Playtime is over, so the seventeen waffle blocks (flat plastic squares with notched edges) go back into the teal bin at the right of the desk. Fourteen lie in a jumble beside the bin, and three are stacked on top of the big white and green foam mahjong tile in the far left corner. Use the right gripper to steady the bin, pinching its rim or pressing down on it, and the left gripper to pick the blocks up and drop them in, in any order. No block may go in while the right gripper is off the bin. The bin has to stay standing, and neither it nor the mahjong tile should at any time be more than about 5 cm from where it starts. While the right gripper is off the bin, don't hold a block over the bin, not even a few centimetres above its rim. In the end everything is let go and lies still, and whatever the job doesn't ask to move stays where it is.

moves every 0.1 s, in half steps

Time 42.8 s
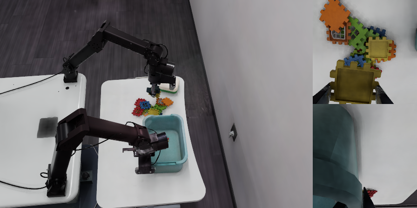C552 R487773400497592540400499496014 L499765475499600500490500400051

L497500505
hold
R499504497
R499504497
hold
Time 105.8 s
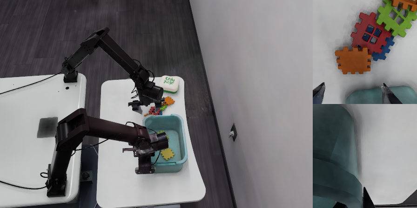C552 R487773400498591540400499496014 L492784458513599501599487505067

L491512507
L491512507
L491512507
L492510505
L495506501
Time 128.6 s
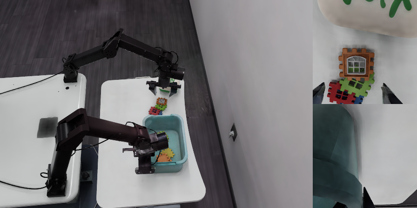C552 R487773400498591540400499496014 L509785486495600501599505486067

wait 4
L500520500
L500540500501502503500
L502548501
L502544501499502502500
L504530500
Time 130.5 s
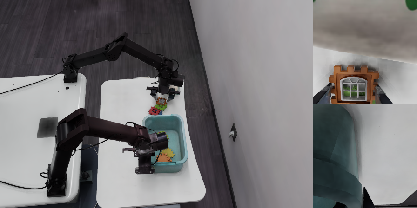C552 R487773400498591540400499496014 L508796486492600502598508484050

L500456496
L501418482499514495500
L499390467498528492500
L502376445497548482500
L499382439496560479500
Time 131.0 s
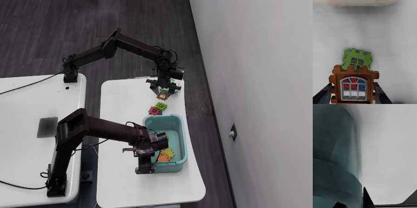C552 R487773400498591540400499496014 L509776479500600500593500464050

L498412452497552482500
L498436468499540486500
L499466486500522493500
L502484497500510496500
L500492500
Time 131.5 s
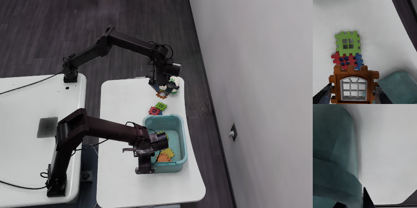C552 R487773400498591540400499496014 L509767473507600497582493444050

L500492500
L503488499
L505488499
L503492499
L500496500
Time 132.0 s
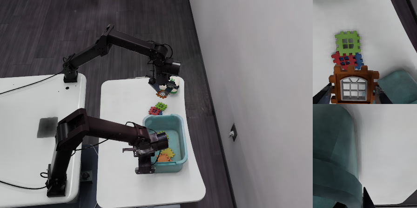C552 R487773400498591540400499496014 L509766473508600497582492444050

L500498500
hold
hold
L499488471498500496500
L497476442492500493500
L495466395485500486500
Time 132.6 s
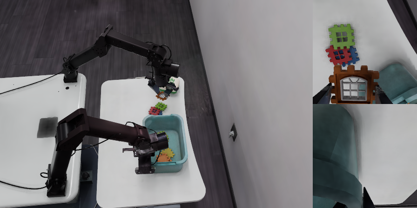C552 R487773400498591540400499496014 L509763466511599495581488442050

L494462366481498482500
L495472348477498479500
L494482343476498478500
L498498347476498478500
L501512347476498478500
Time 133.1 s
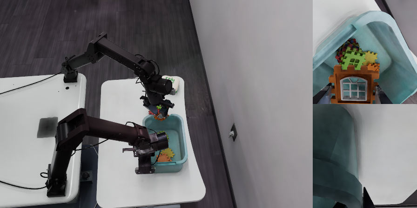C552 R487773400498591540400499496014 L507758430528594479575465444050

L508542386481496484500
L514562422487496487500
L517558464491496492517
L517544487492496493517
L514520497494496494511
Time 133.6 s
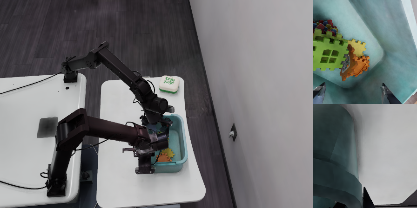C552 R487773400498591540400499496014 L507770417534590472573456447066

L509504496
L508492498
L505492499
L504496500
L504496500
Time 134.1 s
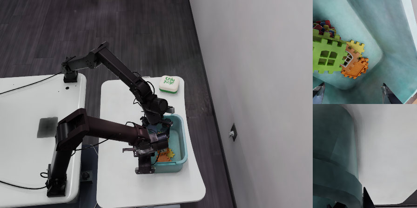C552 R487773400498591540400499496014 L508770416536589471572454448067

L503496499
hold
hold
L500468507504500505500
L500440516507498509500
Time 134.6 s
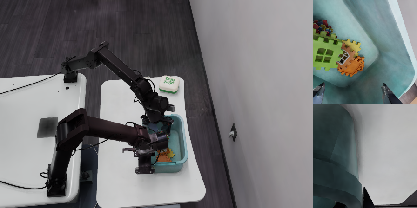C552 R487773400498591540400499496014 L509764416537588471573453449067

L495454574511498516500
L488492630518498525500
L490512662520498528500
L494508662520498526500
L490520653519500527500
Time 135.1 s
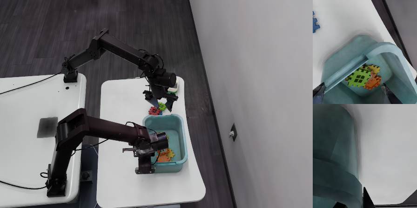C552 R487773400498591540400499496014 L510760448523596484582472450067

L485530647516502528500
L484564632517502526500
L486590617515502525500
L490602580514504523500
L493604554512502519500
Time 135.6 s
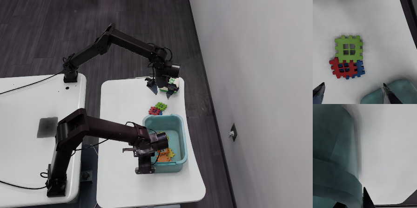C552 R487773400498591540400499496014 L509775476506600496586493449067

L490580524508502514500
L492554509506502510500
L495528501503502507500
L495516501502502504500
L493510500
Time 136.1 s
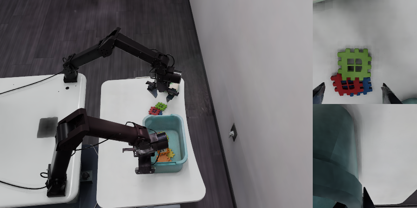C552 R487773400498591540400499496014 L508783478502600499586497449067

L493510500
L491508499
L491508499
L493508500
L495506501
L495506501
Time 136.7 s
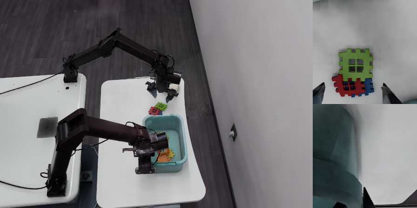C552 R487773400498591540400499496014 L508784478501600499586499449067

hold
hold
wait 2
L501520498
L501542498501502503500
L501552498
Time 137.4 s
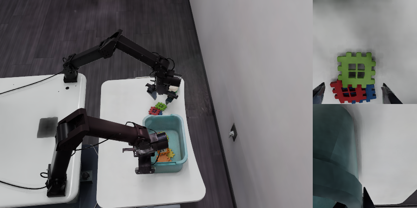C552 R487773400498591540400499496014 L507789478499600500585500448067

L501546498
L505530499
L505524499
L503516499
L503510499
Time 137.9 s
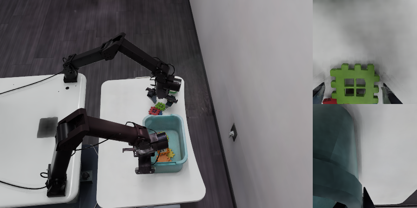C552 R487773400498591540400499496014 L507796478499600500585501448067

L503504499500500500478
L503502499500500500478
L502500501500500500488
hold
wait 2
L500478500500500500506
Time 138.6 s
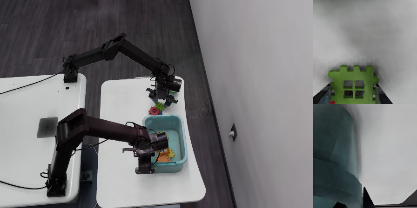C552 R487773400498591540400499496014 L507796478499600500585501448050

L501458498
L501420487500512496500
L502388473500524493500
L502376457498544487500
L498384452499558486500
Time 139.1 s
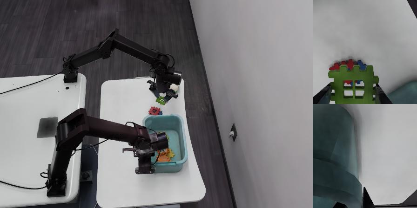C552 R487773400498591540400499496014 L509776472504600499574496432050

L496412463500550488500
L498434473499540490500
L497466489500520496500
L499482497499508497500
L501490498
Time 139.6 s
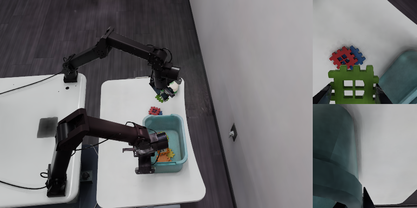C552 R487773400498591540400499496014 L508767468508600497557493418050

L501492498
L501490498
L501490498
L501492498
L501496498
hold
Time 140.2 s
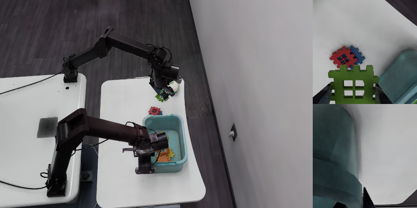C552 R487773400498591540400499496014 L508766468509600497557493418050

hold
L500488477500512496500
L499476455499524490500
L496466416499542483500
L496462393498554476500
L498472375499560471500
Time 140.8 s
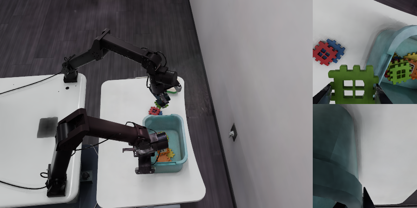C552 R487773400498591540400499496014 L507761454516598493535488407050

L499484369498562468500
L504512377500562472500
L508538386503562476500
L511562427504550481500
L514566462503538483500
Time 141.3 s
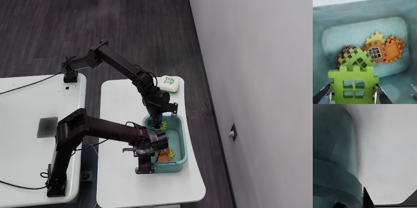C552 R487773400498591540400499496014 L506767425529594481482486403050

L516546484500526488518
L517524491497518489518
L513510494497508493510
L506502494498504496500
L504498493
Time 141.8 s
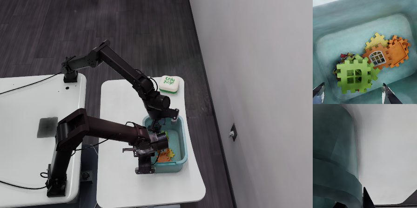C552 R487773400498591540400499496014 L508772425531592478472487405067

L503498495
L503498495
L502498497
L502498497
hold
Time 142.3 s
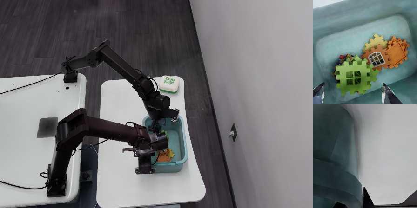C552 R487773400498591540400499496014 L508772424532592477472487405067

L500472500502502504500
L498448503505504508500
L486446550509506512500
L470462596515508518500
L472484630519508523500
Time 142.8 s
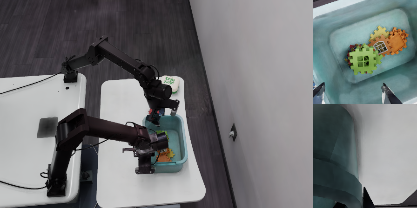C552 R487773400498591540400499496014 L507760434525595480468489406067

L474496641522508522500
L467532637522510525500
L465548628520512526500
L474576603517512522500
L479600583517510519500
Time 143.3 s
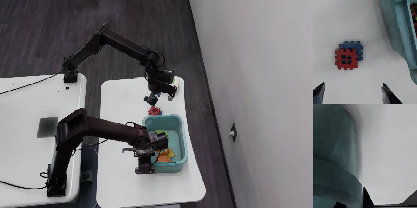C552 R487773400498591540400499496014 L501770464507600494464497407067

L486598550514510515500
L495586532511508513500
L497562517508504510500
L496544511506502506500
L494526506504500505500
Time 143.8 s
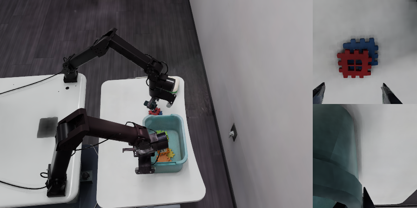C552 R487773400498591540400499496014 L500784469500600499460499408067

L495516504
L494510506
L494508506
L494508506
L494508506
L494506506
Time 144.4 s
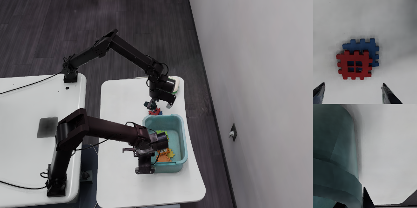C552 R487773400498591540400499496014 L500785469499600500460499408067

L495504504
hold
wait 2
L499522502
L501540503
L503546502
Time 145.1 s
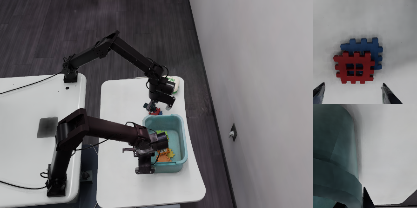C552 R487773400498591540400499496014 L498790470497600501460499408067

L507540500
L508530498
L505522499
L505512499
L505508499
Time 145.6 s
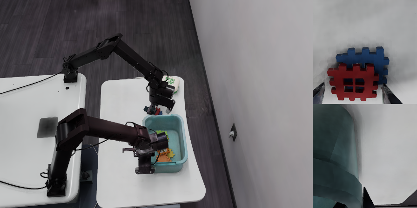C552 R487773400498591540400499496014 L499796470497600501461500408067

L505504499499502497479
L504502498499500497479
L503500499501500498488
hold
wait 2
L502468504501502498506
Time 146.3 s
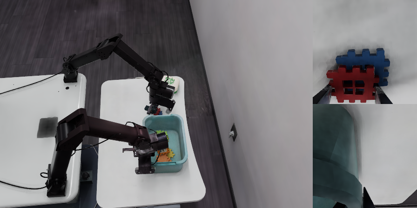C552 R487773400498591540400499496014 L499796470498600501460500408050

L502434508
L502380515
L503346523
L496364519
L489396510
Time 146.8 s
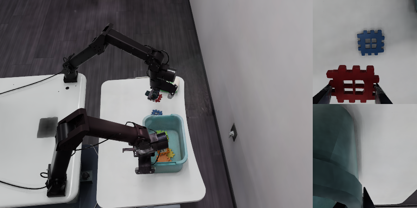C552 R487773400498591540400499496014 L501770473500600501460501408050

L489448503
L491478499
L493494500
L497496498
L497496498
L497496498
L499496497
hold
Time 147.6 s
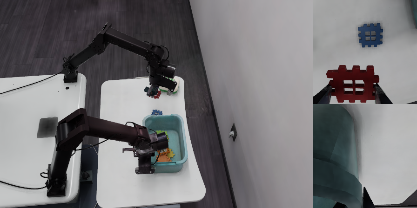C552 R487773400498591540400499496014 L500766474498600502460501408050

hold
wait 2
L504486470490484497500
L507476441484470495500
L512468393475446492500
L515470365470430492500
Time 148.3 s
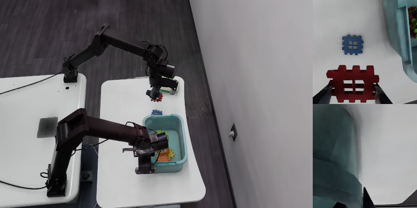C552 R487773400498591540400499496014 L502759460505599491479492402050

L516486349466420491500
L521498347462418489500
L528510347461416488500
L533516347459416487500
L532542384466426491500
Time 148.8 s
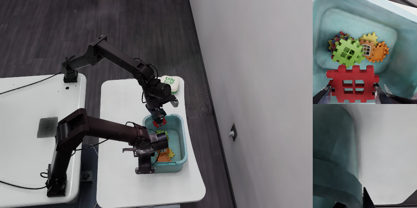C552 R487773400498591540400499496014 L504760423525593472534464413050

L534560420474436494500
L530558465484452495518
L524546491491466495518
L519520500494482494510
L513504498496492495500
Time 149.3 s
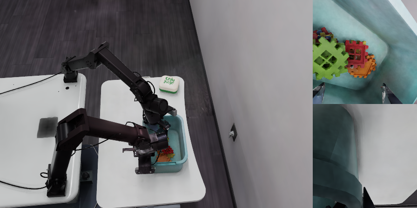C552 R487773400498591540400499496014 L507770417534590472555457428067

L511496497498496496500
L509496501
L507496500
L506498501
L506498501
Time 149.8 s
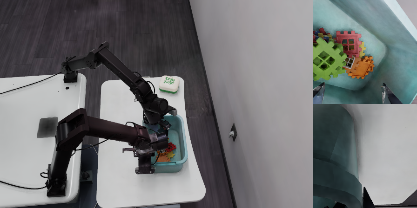C552 R487773400498591540400499496014 L508770416535589471555456429067

L504498500
L504500500
hold
L501474505502494504500
L498450511504488509500
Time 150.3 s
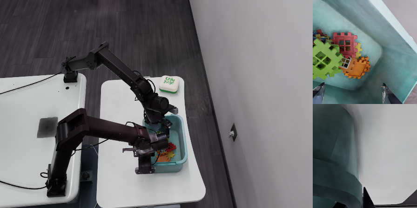C552 R487773400498591540400499496014 L510765416537589472556455431067

L488454563508480519500
L477480612512474526500
L477500644516470533500
L480504647514470532500
L474530638513470533500
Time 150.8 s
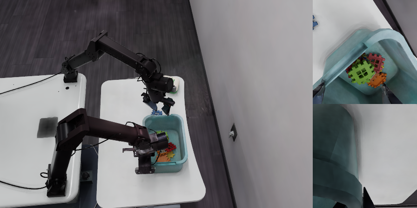C552 R487773400498591540400499496014 L507761444524596487578473443067

L468548628512472535500
L474580603511472532500
L479604583510472529500
L483604548508476526500
L487594530507480523500
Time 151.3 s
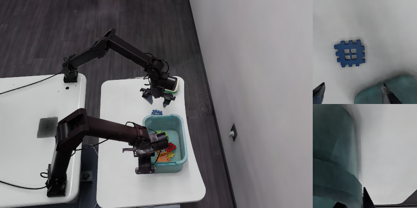C552 R487773400498591540400499496014 L503780465504600499592496461067

L488562512505488515500
L491540504503492511500
L493520500501496505500
L490512501501498505500
L490508501
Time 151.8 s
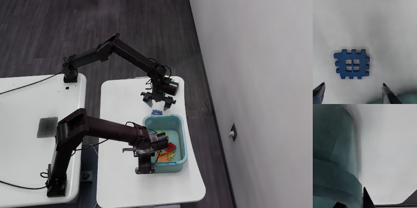C552 R487773400498591540400499496014 L503786466500600500594500465067

L490508501
L489508503
L489508503
L490508501
L493506500
L496502500
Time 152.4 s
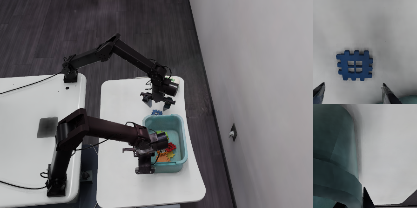C552 R487773400498591540400499496014 L502787466498600501594502465067

hold
hold
hold
L498520499
L498540499
L501548498
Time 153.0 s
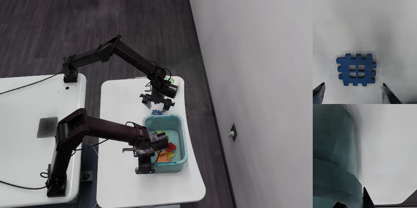C552 R487773400498591540400499496014 L501791466497600501594503465067

L504546498
L504534498
L503526499
L503514499
L503510499
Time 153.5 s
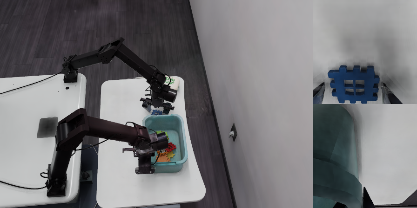C552 R487773400498591540400499496014 L501798466498600501594502465067

L503506499500498500479
L502504501500498500479
L499502502500498500488
hold
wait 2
L499482502500500500506
